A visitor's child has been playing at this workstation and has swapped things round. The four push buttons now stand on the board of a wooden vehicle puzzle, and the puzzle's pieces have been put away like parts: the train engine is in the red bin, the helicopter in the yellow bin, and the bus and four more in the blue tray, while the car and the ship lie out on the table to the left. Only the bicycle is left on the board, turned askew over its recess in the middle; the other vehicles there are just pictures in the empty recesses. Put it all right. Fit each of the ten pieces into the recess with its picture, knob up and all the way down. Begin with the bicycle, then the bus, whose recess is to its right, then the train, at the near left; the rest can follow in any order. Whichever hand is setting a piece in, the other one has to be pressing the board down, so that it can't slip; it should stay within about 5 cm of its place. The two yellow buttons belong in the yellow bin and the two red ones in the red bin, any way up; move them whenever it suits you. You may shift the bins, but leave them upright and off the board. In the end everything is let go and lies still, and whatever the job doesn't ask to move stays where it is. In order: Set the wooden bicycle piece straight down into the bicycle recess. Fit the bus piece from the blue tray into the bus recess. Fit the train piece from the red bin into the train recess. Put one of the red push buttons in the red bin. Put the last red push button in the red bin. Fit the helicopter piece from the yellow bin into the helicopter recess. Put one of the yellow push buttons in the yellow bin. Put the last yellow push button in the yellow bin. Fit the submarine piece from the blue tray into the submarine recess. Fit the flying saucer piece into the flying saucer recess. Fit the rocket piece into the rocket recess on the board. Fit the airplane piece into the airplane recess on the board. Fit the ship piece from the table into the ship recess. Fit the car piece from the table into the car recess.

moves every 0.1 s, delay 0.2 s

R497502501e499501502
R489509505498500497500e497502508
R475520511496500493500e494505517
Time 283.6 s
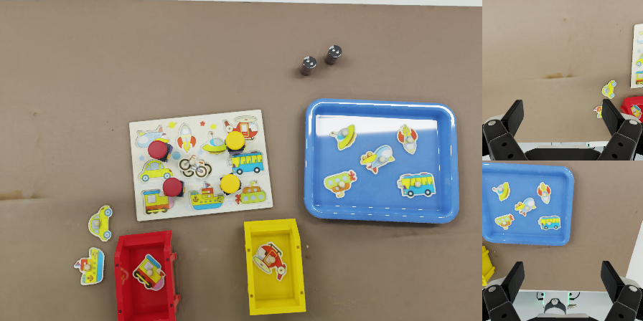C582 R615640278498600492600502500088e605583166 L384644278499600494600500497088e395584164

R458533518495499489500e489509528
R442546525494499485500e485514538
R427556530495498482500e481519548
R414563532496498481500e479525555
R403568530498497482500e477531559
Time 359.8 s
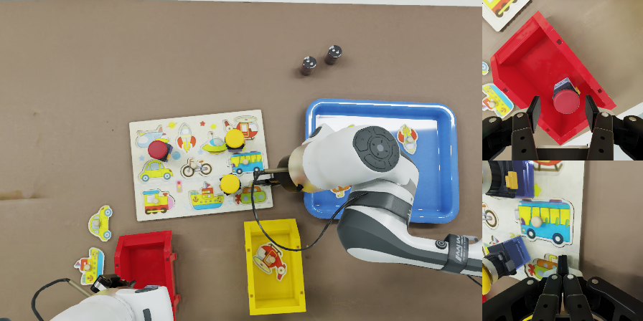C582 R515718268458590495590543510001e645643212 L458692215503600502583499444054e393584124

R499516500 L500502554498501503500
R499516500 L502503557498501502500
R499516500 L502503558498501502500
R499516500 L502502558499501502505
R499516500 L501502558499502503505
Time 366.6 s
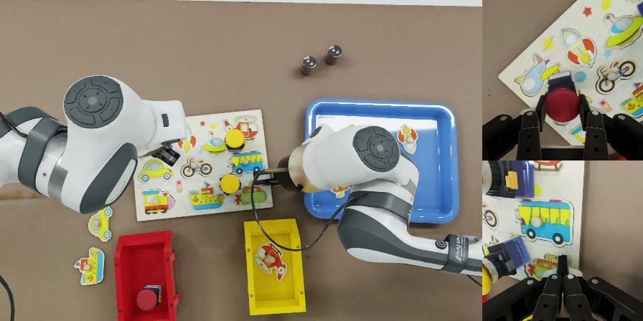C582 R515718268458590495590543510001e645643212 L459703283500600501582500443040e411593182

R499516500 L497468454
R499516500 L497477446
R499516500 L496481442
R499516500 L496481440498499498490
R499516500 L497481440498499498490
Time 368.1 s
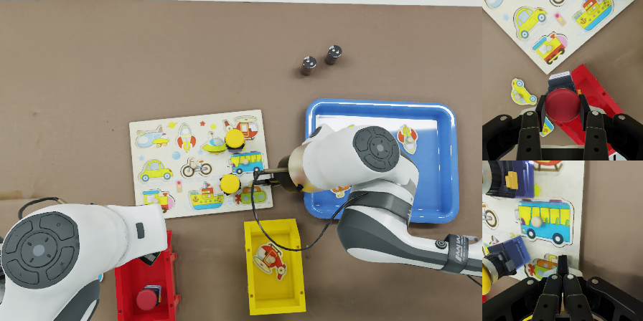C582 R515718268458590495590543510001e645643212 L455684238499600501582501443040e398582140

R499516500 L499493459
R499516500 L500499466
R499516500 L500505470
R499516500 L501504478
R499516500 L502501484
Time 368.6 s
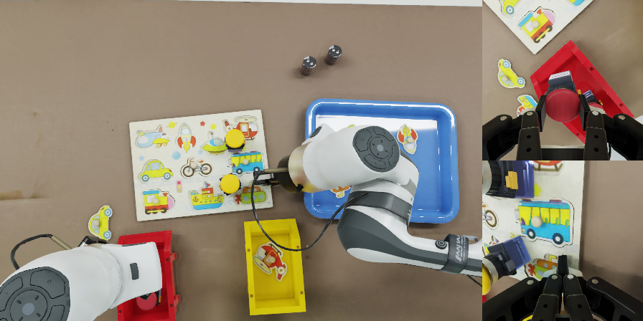C582 R515718268458590495590543510001e645643212 L454685228499600500582501443040e395583130

R499516500 L504496489
R499516500 L505494491
R499516500 L506499492
R499516500 L506506492
R499516500 L504512493
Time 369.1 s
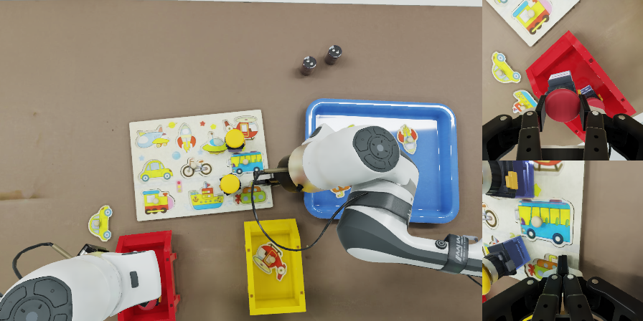C582 R515718268458590495590543510001e645643212 L453687225498600499582501443040e394583129

R499516500 L502517494
R499516500 L502520495
R499516500 L503521496
R499516500 L504522497
R499516500 L506523498
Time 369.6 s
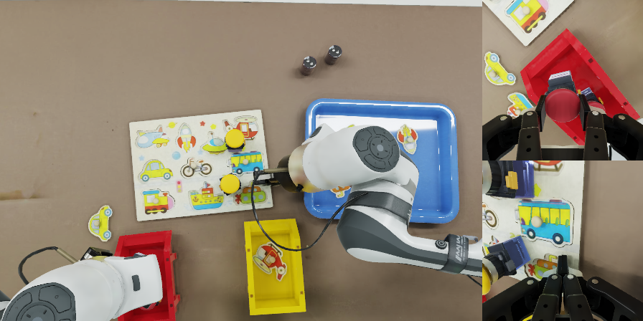C582 R515718268458590495590543510001e645643212 L453693223499600501582501443040e394583129

R499516500 L507523499
R499516500 L507522500
R499516500 L507519500
R499516500 L507513501
R499516500 L506507501
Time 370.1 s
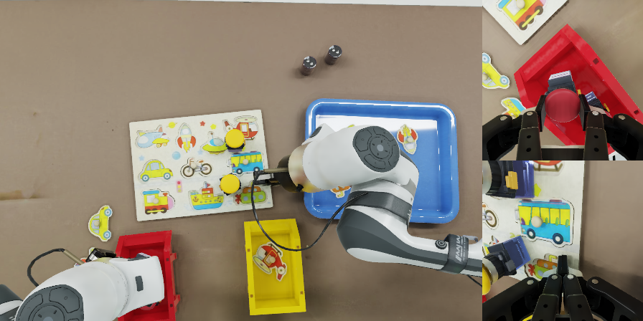C582 R515718268458590495590543510001e645643212 L453699223500600502582501443040e395583131

R499516500 L506503501
R499516500 L506502500
R499516500 L506502500
R499516500 L506502500
R499516500 L505504501
R499516500 L504507502
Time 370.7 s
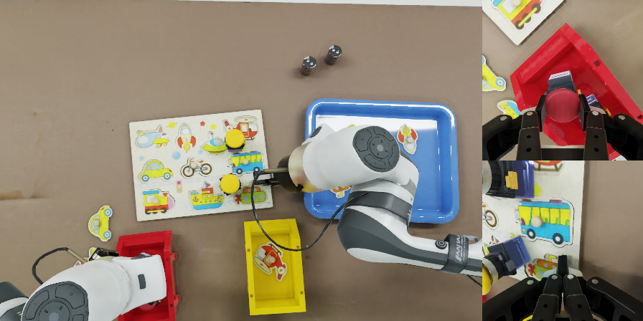C582 R515718268458590495590543510001e645643212 L453702222500600501582501443040e396582133

R499516500 L502508503
R499516500 L501509503
R499516500 L501509502
R499516500 L500509502
R499516500 L500507502
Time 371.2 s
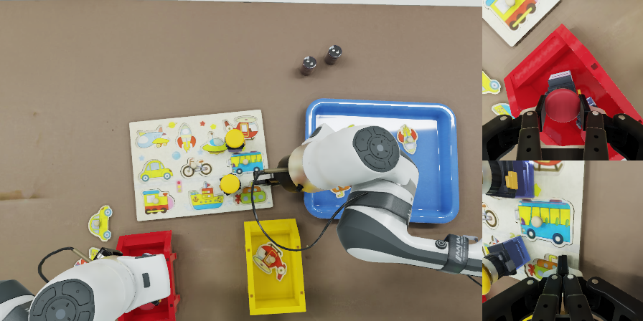C582 R515718268458590495590543510001e645643212 L454704222500600500582500443040e397582134

R499516500 L499505501
R499516500 L499503501
R499516500 L498501501
R499516500
R499516500
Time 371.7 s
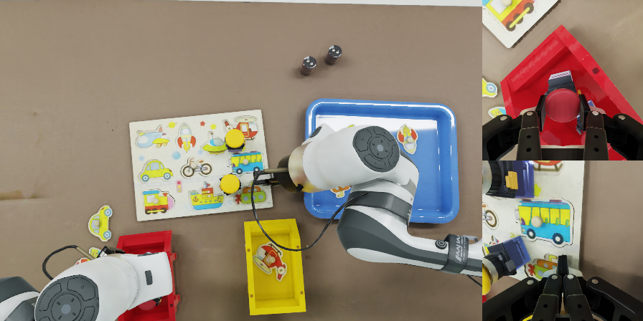C582 R515718268458590495590543510001e645643212 L455706223500600500583500444040e398582136

R499516500
R499516500
R499516500
R499516500
R499516500
R499516500
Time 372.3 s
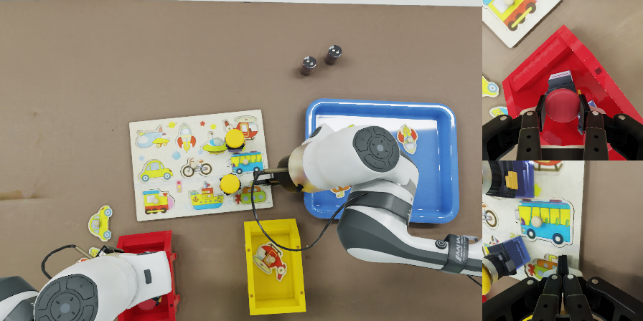C582 R515718268458590495590543510001e645643212 L454706223500600500583500444040e398582136

R499516500
R499516500
R499516500
R499516500
R499516500
R499516500
R499516500
R499516500
R499516500
R499516500 L500500500500500500514
R499516500 L500500500500500500514
R499516500 L500500500500500500514
R499516500 L500500500500500500508
R499516500
R499516500
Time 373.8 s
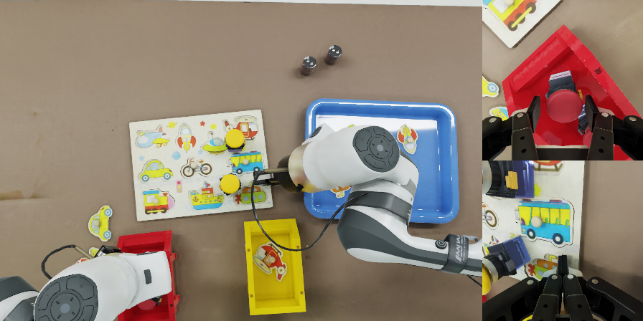C582 R515718268458590495590543510001e645642212 L454706223500600500583500444054e398582136

R499516500
R499516500
R499516500
R499516500
R499516500
R499516500 L500500499
R499516500 L500499499
R499507500 L500487499
R499499500 L500475500
R499487500 L502461503
R499475500 L504449507
R500461500 L510456516
R502453499 L514468524
R504461498 L512482521
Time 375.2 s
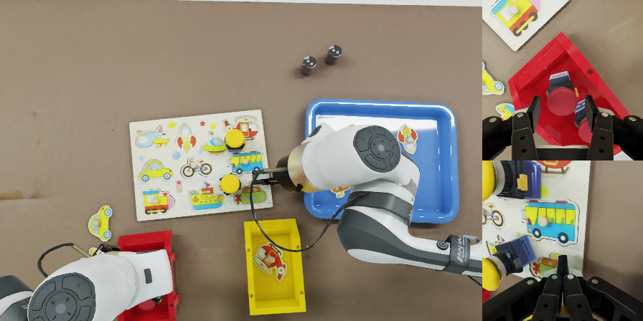C582 R514715268457590495590543510001e645642212 L456698224500600500583500444054e397582134

R507461496 L515493527
R508460494 L519499533
R509466490499495497500 L524502540498500502500
R510474488499489496500 L526503545498500503500
R510484486500482494514 L527503547499500503500
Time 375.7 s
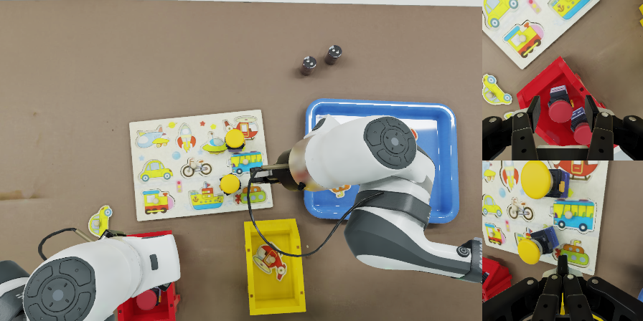C582 R513700267457590496589543511001e644638211 L462691232503600501583498444054e399582138

R509490485500476494500 L527503548499500504500
R507494485501473494505 L527502548499499504505
R504495485501472494493 L527501547499498504505
R503496485502472495494 L526501547499498504505
R504496485502472495500 L526501547499498504500
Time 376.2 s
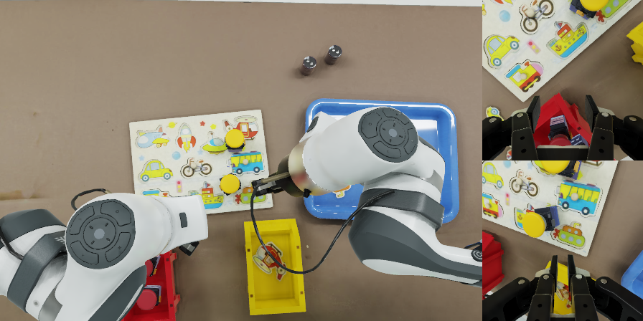C582 R516695261466593487587536535007e642635211 L473692248504600501582497443059e406583156

R505496485502472495500 L525501548500498504500
R506495485502472495500 L525501548500498504500
R506495485503472495500 L525501548500498504500
R506495485503472495500 L526502547499498505500
R507496485503472495506 L527502548500498505500
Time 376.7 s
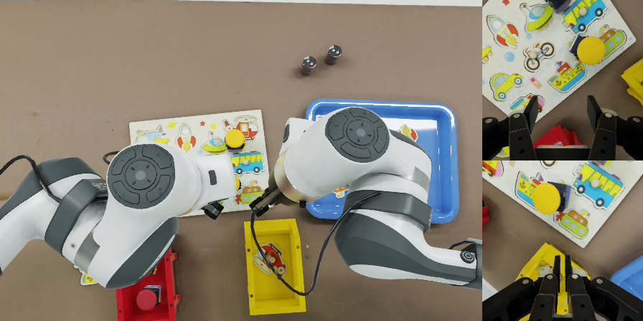C582 R516694255477596481572529563008e637634213 L483692262504600500582497443059e413588170

R507497491502479496506 L519502536500498505500
R507497497502487497506 L512502525500498504500
R506497501501493499500 L504502514500498504500
R507497503500496499500 L499500509501498505500
R507498503500497499500 L496498506501498505500
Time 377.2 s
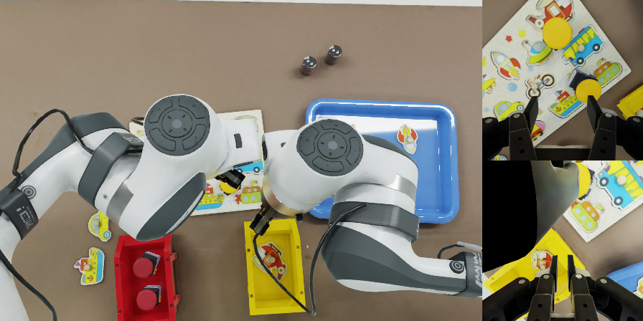C582 R516694251485597480557525578014e634633214 L490693273504600499582496443059e417594181

R507498503 L496498505501498505500
R505498502 L498499505501498504500
R503498501 L499501505
R502499500 L499502504
L499503503
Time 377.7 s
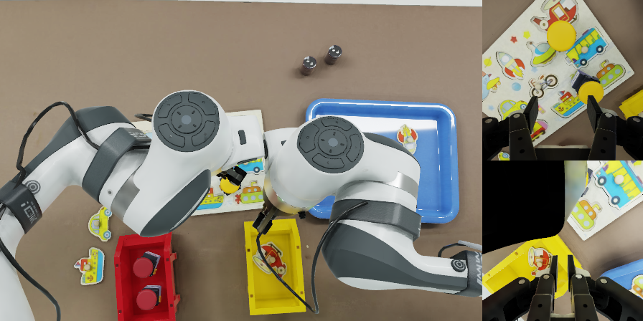C582 R517693252486597480556524579014e634633214 L490692273500600500583500444059e418595182

L498501501
hold
hold
L499498499
hold
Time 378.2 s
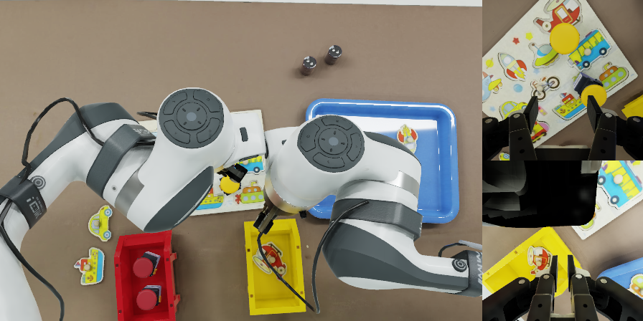C582 R517693252486597480555524580014e634633214 L490692275500600500583500444059e419595183

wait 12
L499501498
L500501499
R503500491500500500516 L500501499
R506500484500500500516 L500501499
R510500475500500500515
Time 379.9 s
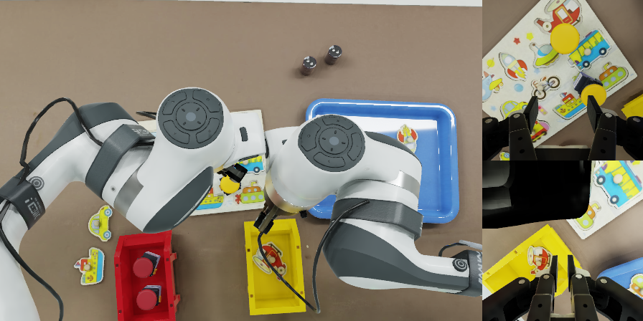C582 R517693252486597480555524580014e635633214 L490692274500600500583500444059e419595183

R513500469
R514500467
R513500467
R508500474502494501500
R502500482503486501500
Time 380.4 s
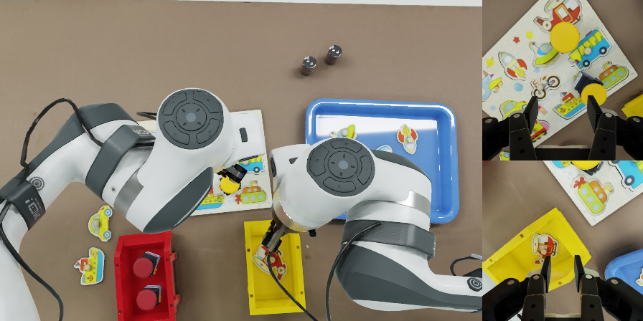C582 R522693243488597479554524581030e639632211 L490692274500600500583500444059e419595183

R497500488505479500500 L506501508
R496500492506475499500 L512503516
R495500496507473499500 L519504526500501499500
R494500498508473499500 L525507536
R494501500509472499500 L528516541
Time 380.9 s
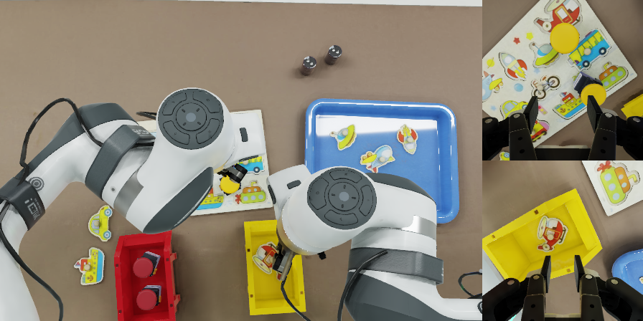C582 R524693235493598479534522592030e641631210 L491691275500600501583500444059e420597184

R495501501509472499500 L529525543
R495501501510472500500 L524533536
R495501501510472500500 L518538528
R495501501510472501500 L512529520
R495501500510472501500 L508518516
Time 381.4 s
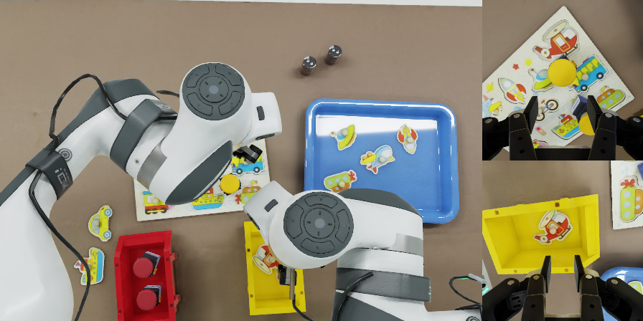C582 R524693234500599485504515599030e639631211 L497696284501600500583500444059e424603191

R494501500509472502500 L507508514
R494501500509472503500 L506503513
R493501498508474503500 L505503512
R493501496507477504500 L504505510
R492501490505484504500 L503506507
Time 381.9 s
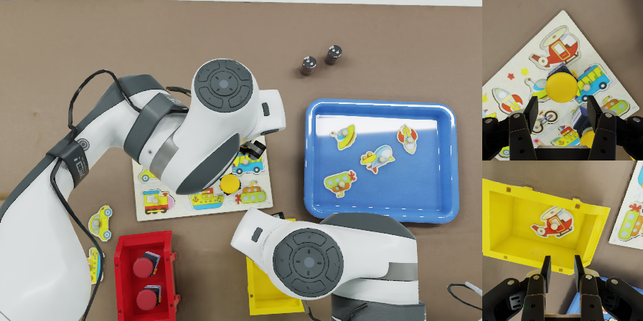C582 R523693232503600494469507595030e638631211 L499700286500600500582499443059e426607195

R491501485504491503500 L502505504
R492506485504496503500 L501502501
R492512488504498503500
R492510494503499503500 L498497498
R492507498503501504500 L498497498
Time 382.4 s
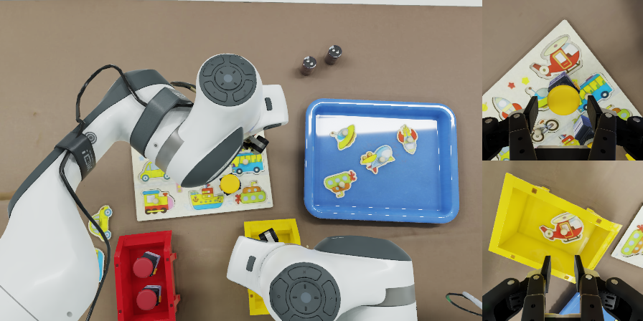C582 R523694226503600497453504588030e639632211 L500702289501600500582499443059e427610197

R491505502502501504500 L498498498
R491503504502502504500 L498498497
R491511504503502504500 L498498497
R491519505503502504500 L498498498
R492526502502501504500 L498498498
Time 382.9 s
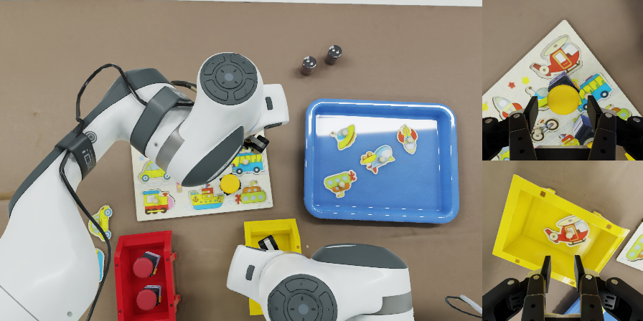C582 R523696224504600497452504588030e639633212 L500702289501600500582499443059e427610197

R493529500501501503500 L498498498
R493529500501501503500 L498498498
R493528500501501503500 L498499498
R493526501501501503500 L498499498
R493523501501501503500 L498500498
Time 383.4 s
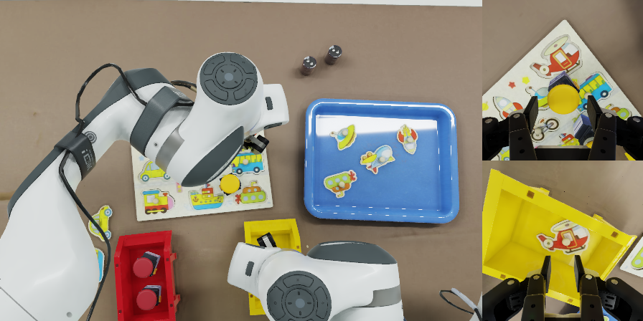C582 R522706225503600498452503588030e640637213 L500702289500600500582500443059e427610197

R493519501501501503500 L499501498
R493512501502501503500 L499501498
R493506501502501502500
R493502501502501502500
R493501502502501502500
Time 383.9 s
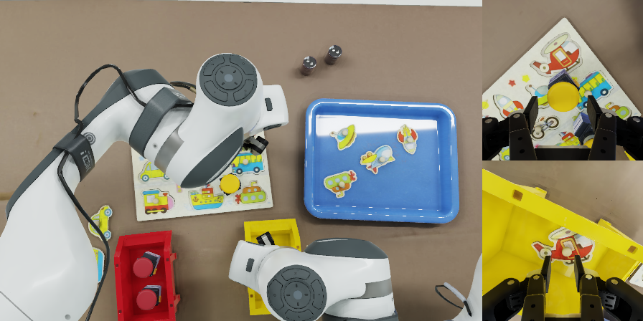C582 R522712225502600498452503588030e640639213 L499702288500600500582500443059e427609196

R493501502502501502500
R493501502502501502500
R494501501
R495501500
R496504500
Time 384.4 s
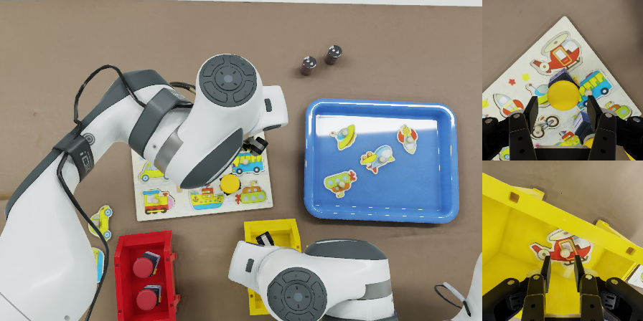C582 R522712225501600499453501588030e640640214 L499702288500600500582500443059e427609196

R498507500
R499506500
R500507500
R501508500
R501506501
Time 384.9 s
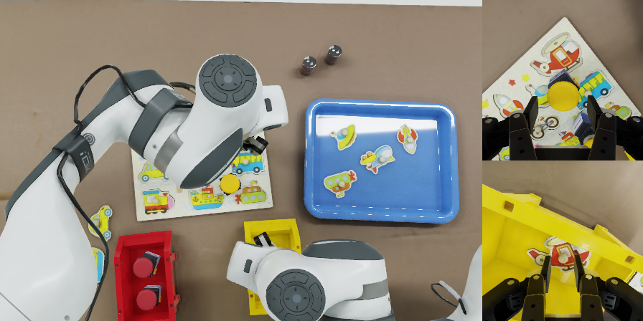C582 R520714225500600499453501588030e640642214 L499702288500600500583500444059e427609196

R501507501
R501508501
R501506501
R501504500
hold
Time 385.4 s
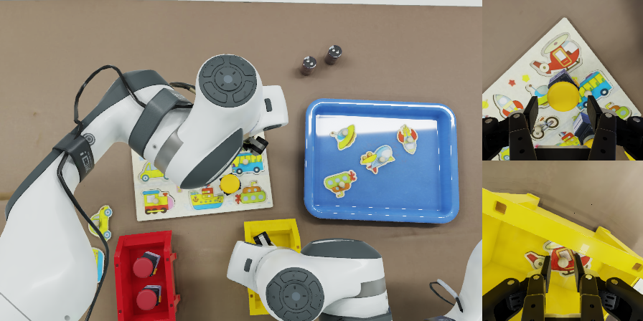C582 R521717225500600499453501588030e640643215 L499702288500600500583500444059e427609196

hold
hold
hold
R501500501500500500470
R501500501500500500470
R501500501500500500471
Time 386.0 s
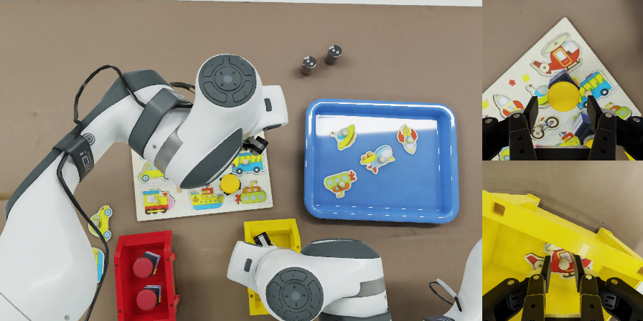C582 R520717225500600499453501588029e640643215 L499702288500600500583500444059e427609196

R501500501500500500487
R501500501500500500488
R501500501500500500488
R501500501500500500488
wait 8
R501488501
R501475501
R501459500
R502447499
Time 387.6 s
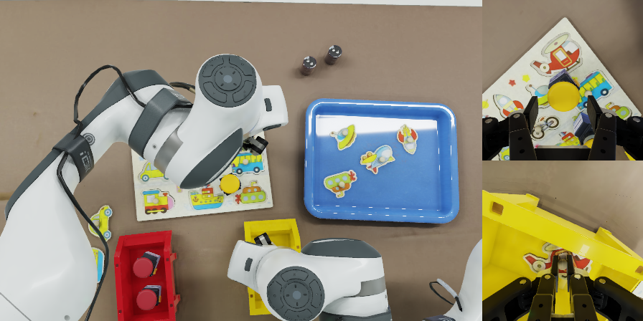C582 R520717225499600499453500588012e640643214 L499702288500600500583500444059e427609196

R504441499
R505439500499500497490
R509449506499503496490
R513458512499507496490
R516473517498514496490
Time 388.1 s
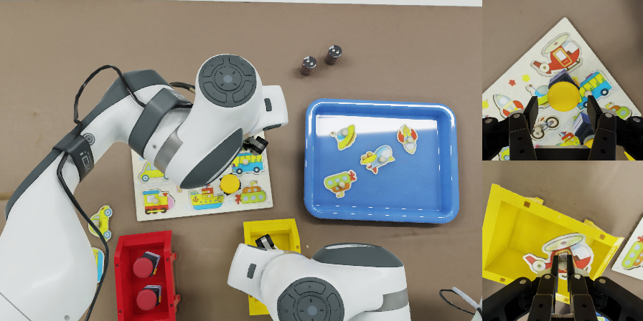C582 R520697226496600501455498589012e641639213 L499702288500600500583500444059e427609196

R518483518498520496490
R519490518498525496490
R519494517497527496490
R519496517497528496490
R518497518497528496490
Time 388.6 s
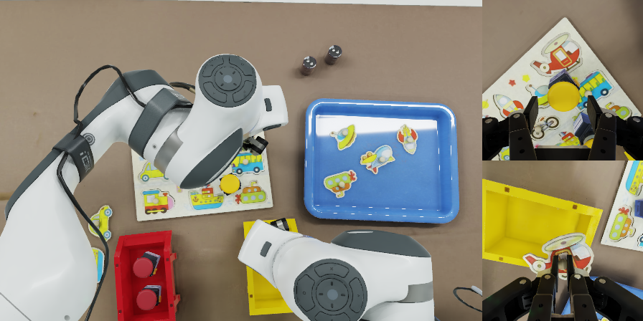C582 R524692233497600501473498596012e643636210 L499702288500600500583500444059e427609196

R517497519497528497490
R516497519498528497490
R516497519498528497490
R515497518498528498490
R514496519498528498490
